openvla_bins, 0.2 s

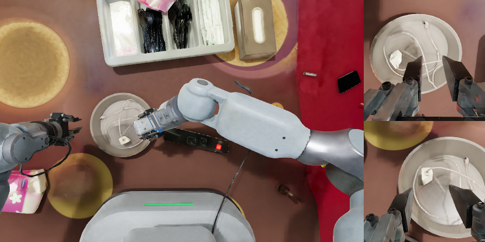R -147 36 736, -62 28 73, -42 -91 -1, 45. L -326 9 691, 7 -14 99, 0 -99 -14, 24. Camera 926, 5 -2 -100

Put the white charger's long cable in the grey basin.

done
